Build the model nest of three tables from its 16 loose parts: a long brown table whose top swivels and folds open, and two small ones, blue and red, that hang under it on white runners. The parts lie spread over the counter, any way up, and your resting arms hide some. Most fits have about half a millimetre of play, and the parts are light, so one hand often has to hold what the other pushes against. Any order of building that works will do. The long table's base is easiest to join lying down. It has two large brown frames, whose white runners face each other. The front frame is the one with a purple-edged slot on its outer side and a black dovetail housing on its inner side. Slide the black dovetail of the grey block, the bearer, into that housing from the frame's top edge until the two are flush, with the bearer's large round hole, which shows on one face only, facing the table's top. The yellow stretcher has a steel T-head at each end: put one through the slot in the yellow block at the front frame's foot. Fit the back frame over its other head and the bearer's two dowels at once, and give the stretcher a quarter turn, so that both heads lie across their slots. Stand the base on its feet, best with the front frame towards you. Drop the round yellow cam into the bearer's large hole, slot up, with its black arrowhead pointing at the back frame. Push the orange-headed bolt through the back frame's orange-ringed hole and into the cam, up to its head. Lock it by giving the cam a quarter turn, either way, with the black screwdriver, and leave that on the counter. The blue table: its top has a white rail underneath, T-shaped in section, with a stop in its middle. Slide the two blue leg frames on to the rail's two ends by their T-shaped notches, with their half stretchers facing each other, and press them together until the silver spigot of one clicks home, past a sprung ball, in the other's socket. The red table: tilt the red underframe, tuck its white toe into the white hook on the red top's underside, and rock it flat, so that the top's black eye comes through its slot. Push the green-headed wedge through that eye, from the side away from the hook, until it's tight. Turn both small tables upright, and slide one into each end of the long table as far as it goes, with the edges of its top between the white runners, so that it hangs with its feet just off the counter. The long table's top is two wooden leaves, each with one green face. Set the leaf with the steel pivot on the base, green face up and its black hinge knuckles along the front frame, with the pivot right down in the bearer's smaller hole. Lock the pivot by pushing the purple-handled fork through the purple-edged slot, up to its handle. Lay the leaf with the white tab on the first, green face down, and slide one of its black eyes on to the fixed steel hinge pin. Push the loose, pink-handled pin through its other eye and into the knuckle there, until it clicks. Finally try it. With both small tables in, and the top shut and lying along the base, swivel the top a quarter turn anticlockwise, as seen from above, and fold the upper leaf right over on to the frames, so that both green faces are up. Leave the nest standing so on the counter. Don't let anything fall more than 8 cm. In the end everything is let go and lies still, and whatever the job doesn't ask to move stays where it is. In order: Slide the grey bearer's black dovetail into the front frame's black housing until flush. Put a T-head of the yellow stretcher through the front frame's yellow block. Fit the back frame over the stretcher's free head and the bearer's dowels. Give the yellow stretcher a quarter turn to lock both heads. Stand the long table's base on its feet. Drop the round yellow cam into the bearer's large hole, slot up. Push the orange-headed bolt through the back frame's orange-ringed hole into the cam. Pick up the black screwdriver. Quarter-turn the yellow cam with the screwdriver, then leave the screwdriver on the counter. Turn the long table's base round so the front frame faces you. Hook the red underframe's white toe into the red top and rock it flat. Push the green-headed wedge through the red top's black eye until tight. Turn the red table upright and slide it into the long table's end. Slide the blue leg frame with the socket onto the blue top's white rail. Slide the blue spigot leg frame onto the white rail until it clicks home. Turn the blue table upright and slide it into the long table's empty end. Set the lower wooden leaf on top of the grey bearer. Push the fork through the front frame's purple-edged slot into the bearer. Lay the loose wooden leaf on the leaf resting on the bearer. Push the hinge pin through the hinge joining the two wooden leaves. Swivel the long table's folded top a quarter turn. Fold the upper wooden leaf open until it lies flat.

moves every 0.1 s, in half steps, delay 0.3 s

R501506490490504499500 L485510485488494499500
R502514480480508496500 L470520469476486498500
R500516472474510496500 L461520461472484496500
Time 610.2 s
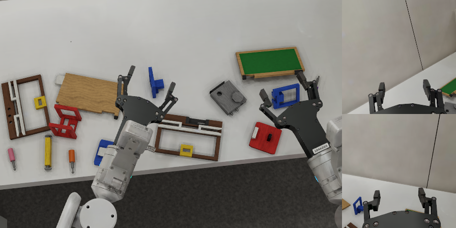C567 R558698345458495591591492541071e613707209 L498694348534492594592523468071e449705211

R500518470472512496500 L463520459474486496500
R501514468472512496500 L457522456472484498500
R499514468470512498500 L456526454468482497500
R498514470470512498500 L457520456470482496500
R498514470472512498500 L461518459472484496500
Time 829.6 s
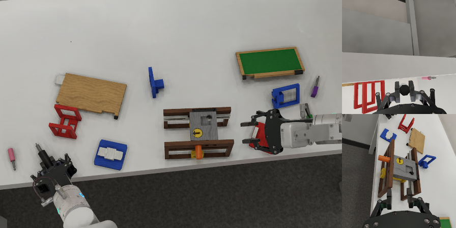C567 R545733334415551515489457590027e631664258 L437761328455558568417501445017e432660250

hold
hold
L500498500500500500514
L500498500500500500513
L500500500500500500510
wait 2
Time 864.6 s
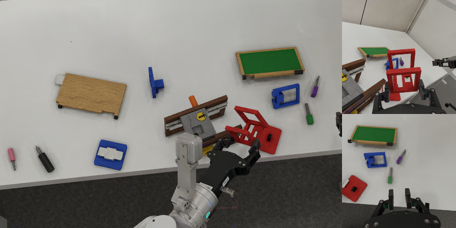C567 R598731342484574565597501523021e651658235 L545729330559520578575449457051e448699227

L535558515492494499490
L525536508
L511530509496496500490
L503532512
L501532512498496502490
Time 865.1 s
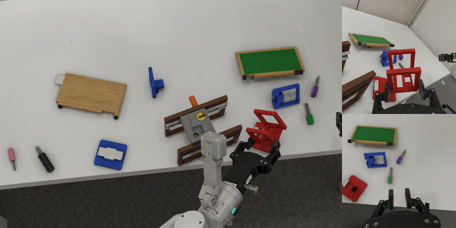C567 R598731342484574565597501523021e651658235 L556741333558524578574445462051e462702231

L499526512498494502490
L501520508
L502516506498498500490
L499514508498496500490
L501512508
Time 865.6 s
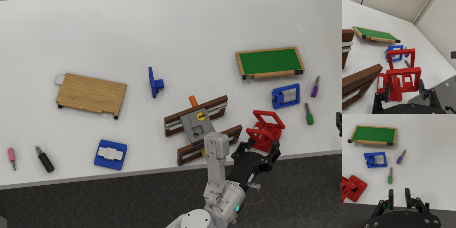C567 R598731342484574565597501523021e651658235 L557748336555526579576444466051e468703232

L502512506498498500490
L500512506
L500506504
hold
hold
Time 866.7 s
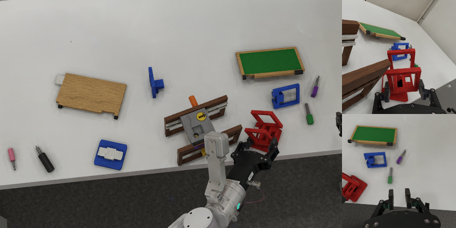C567 R598731342484574565597501523021e651658235 L557753338553527580576444468051e472703233

L498508504502500506490
L500504500505500512490
L500506496507500519490
L504504496509502519490
L504504498509500519490
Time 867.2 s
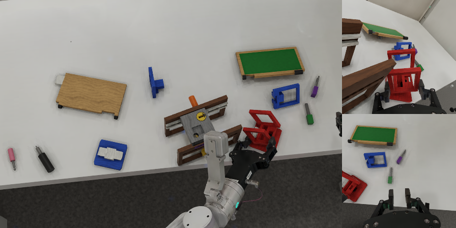C567 R598731342484574565597501523021e651658235 L557754339552528581578446468051e473702234

L504504498507500519490e499490516
L506502497507502519490e499490516
L504502496509502519490
L502506496509500519490
L506506495509500519490
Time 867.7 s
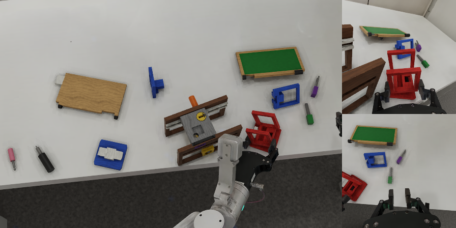C567 R598731342484574565597501523021e651658235 L557755338547531583586462465051e474701236

L508506497507502519490
L506506497506502521490
L504504496508500521490
L506506495509500519490
L506508497507502519490
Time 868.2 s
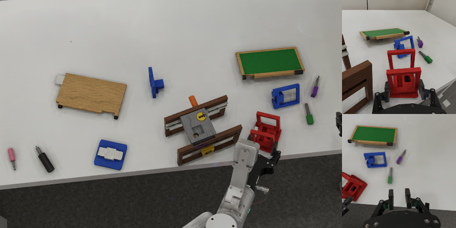C567 R598731342484574565597501523021e651658235 L558756338542533585591480463051e476700238

L504508496507502519490
L504506498509500519490
L504504496505500512490
L502502496
hold
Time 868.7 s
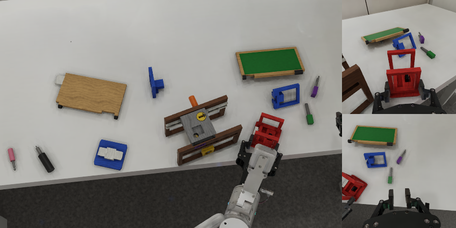C567 R598731342484574565597501523021e651658235 L559757338536533587593498462051e478699239

hold
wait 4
L500502500500500500514
L500502500498500500513
L500502500498500500511
hold
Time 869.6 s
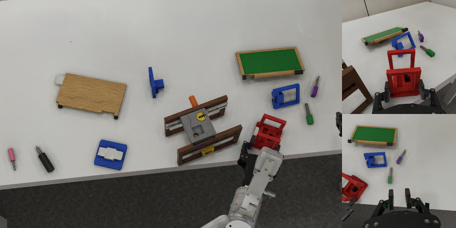C567 R598731342484574565597501523021e651658235 L560757337535533588593502462051e479699240

hold
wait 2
R490528505486506497500 L497496494
R479556512472510496500 L495494488
R471542514480506498500 L495498490
R473540514482506499500 L490496473
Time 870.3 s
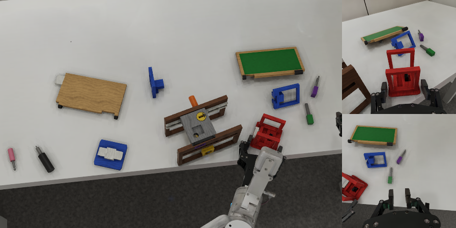C567 R598732342485576563598501522021e650658237 L560757337535533587593501462063e479699239

R479548512478508496500 L485492461
R473544512480506496500 L485494459
R481524509488504499500 L494496475
R487520507490504499500 L499502490
R490524505490504497500 L500504494
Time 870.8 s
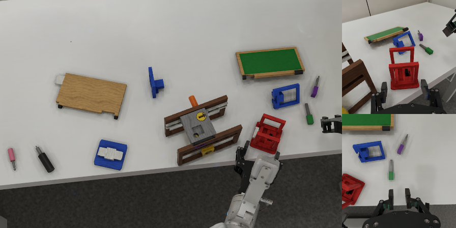C567 R594744345492588547599501514021e641665248 L557755332535533588593501463063e473700238

R486524505490502497500 L500504496
R488520503490502499500 L500504496
R492516505492504499500 L500504496
R492514503494502498500 L500504496
R490514501494502498500
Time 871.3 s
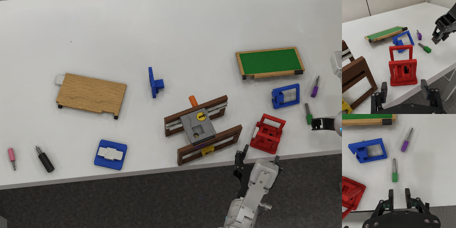C567 R591750346495592539599501511021e634668254 L556754330535533588593501462063e470700237

R492516501494502498500
R494512502494502500500
R494506502
R498502502
hold
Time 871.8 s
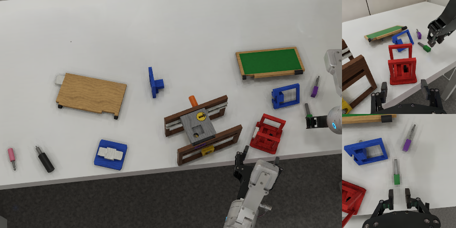C567 R590754347497594534600501508021e629669257 L556755330535534587593501462063e470700237

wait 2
R498516504
R498526506
R498524506
R500520506500498498500
R500518506
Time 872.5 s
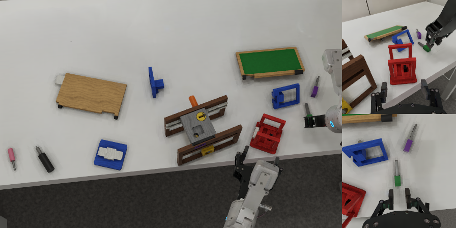C567 R590756348497594533600501507021e627670259 L556755330535534587593501462063e470700237

R498516504
R498514506
R498514504
R498512504
R500510504
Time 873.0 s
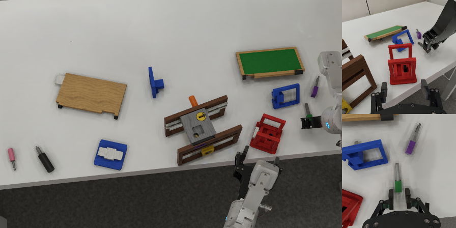C567 R590760349497594533600500508021e624671260 L556755330535534587593501462063e470700237

R500506502502500500479
R500504500502500500479
R500502498500500500489
R500502498500500500490
R500502498500500500490
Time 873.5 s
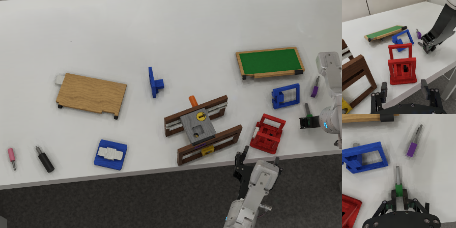C567 R589762350497594533600500508011e623671260 L556755330535534587593501462063e470700237

R500502498500500500490
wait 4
R499466490498492500490 L500474502509506511460
R496430480496482500490 L500450502516514521460
R499426486500472500490 L498450506520516524470
R499442488500466500490 L497466508522516526489
R501462482498464498490 L498480506520516528500
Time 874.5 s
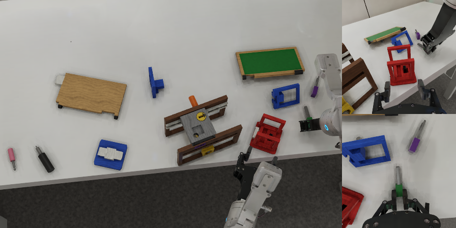C567 R589759347496595531599500513011e625670260 L556752329536532587591508459042e469699238

R499466486500464500490 L498482506522516528500
R499472486500464500490 L498484506522514526500
R501474486500466500490e516450505 L498488504522514526500
R497476488500464500490e511448507 L498490506522514526500
R500474494502464498490 L495494508524512528500
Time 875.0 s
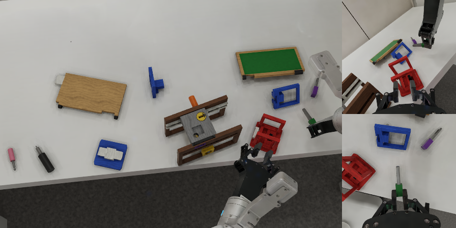C567 R587749342486595527590501543011e633661258 L556745330542525587579537451022e463694243

R495480492502464500490 L496494506524512528500
R493488489502464502490 L500494504524512526500
R493494489504464502490 L498494506524512526500
R493498491504464502490 L500496506524512526500
R489512491502464502490 L502494506524510526500
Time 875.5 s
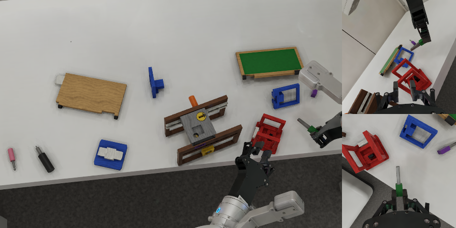C567 R586746337478596520571502571011e636652259 L556743330547518586560565453022e462691247

R485522493504464502490 L502496504526510526500e506498504
R480536496504474502490 L502498504522508522500e504500500
R482542503502486502490 L498504504513504515500
R484542501500490500490 L502500500509504511500
R486534501500492500490 L502496502509504509500
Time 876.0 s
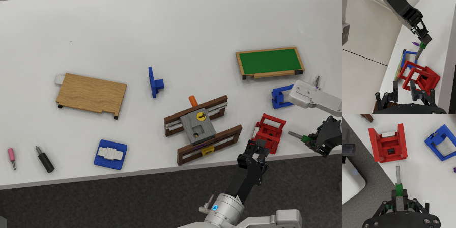C567 R583750334470594514544501590011e634650260 L555743331552510585538586466022e463688249

R486526501500494500490 L502496504509504507500
R492514501 L502498504506502504500
R496504502 L504500504513504511500
R500498504 L504500502522508522500
R500498504 L502504504526508526500
